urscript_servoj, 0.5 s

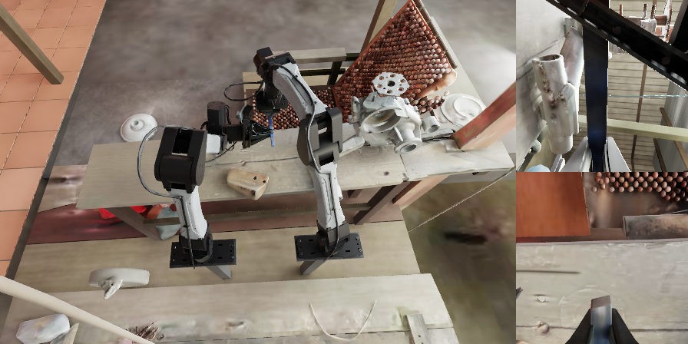R joints 20 128 126 -78 -1 19, 440 -38 135, 15 8 -99, 2 -100 -7, 10. L joints -10 110 53 31 78 -65, 356 -31 140, 1 -100 -9, 2 -9 100, 10. Camera -175 14 876, 46 0 -89, -5 -100 -2
servoj([0.3494, 2.2334, 2.1921, -1.3627, -0.0181, 0.3338]) # right
rq_move(229) # right
servoj([-0.1789, 1.9250, 0.9211, 0.5387, 1.3605, -1.1322]) # left
rq_move(229) # left

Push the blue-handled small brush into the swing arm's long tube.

servoj([0.3499, 2.2334, 2.1921, -1.3631, -0.0181, 0.3440]) # right
rq_move(255) # right
servoj([-0.1789, 1.9250, 0.9211, 0.5448, 1.3606, -1.1323]) # left
rq_move(139) # left
